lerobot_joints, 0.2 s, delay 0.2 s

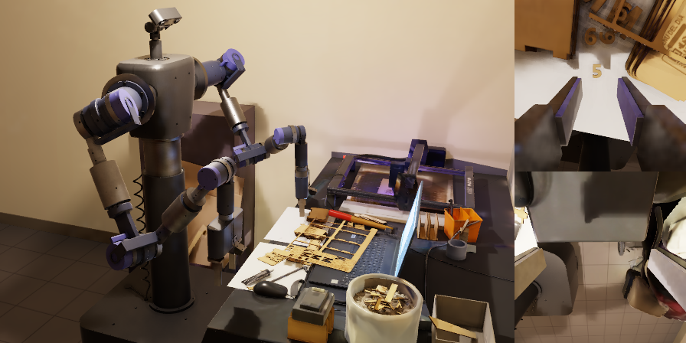R joints 117 -68 -67 -105 13 139 -5, 412 -487 121, -2 -2 -100, -1 -100 2, 90. L joints 48 104 -61 -75 -10 116 -67, 467 116 60, 4 1 -100, 27 -96 0, 30. Camera 940 -1676 895, -32 88 -34, 94 34 0
{"right_j1.pos": 117.5, "right_j2.pos": -67.7, "right_j3.pos": -67.1, "right_j4.pos": -104.6, "right_j5.pos": 12.6, "right_j6.pos": 139.4, "right_j7.pos": -5.1, "right_grip.pos": 100, "left_j1.pos": 47.7, "left_j2.pos": 104.5, "left_j3.pos": -60.7, "left_j4.pos": -75.0, "left_j5.pos": -9.9, "left_j6.pos": 115.5, "left_j7.pos": -66.7, "left_grip.pos": 33}

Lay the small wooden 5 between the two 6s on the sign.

{"right_j1.pos": 117.3, "right_j2.pos": -67.9, "right_j3.pos": -67.2, "right_j4.pos": -104.9, "right_j5.pos": 12.6, "right_j6.pos": 139.6, "right_j7.pos": -5.0, "right_grip.pos": 100, "left_j1.pos": 48.6, "left_j2.pos": 103.0, "left_j3.pos": -60.7, "left_j4.pos": -73.4, "left_j5.pos": -12.3, "left_j6.pos": 113.1, "left_j7.pos": -66.9, "left_grip.pos": 28}
